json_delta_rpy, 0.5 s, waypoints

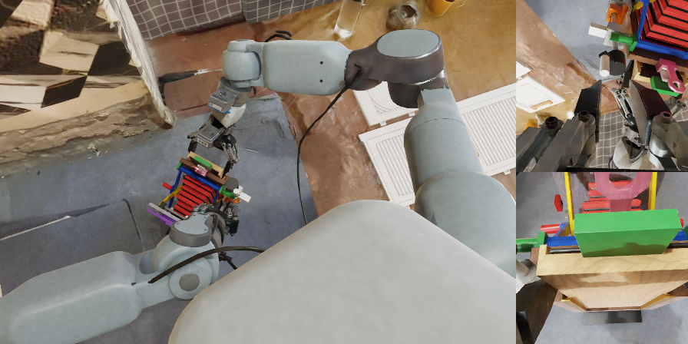R 421 -22 234, -33 60 -73, 87 49 2, 95. L 284 -11 370, 35 -34 -87, 69 72 0, 23. Camera 98 18 1202, 25 -15 -96, -52 -85 0

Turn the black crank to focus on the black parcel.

{"right": {"grip": 0.82}, "left": {"position": {"x": 20.4, "y": -33.9, "z": -43.5}, "rotation": {"roll": -0.6, "pitch": -0.9, "yaw": -1.3}, "grip": 0.24}}
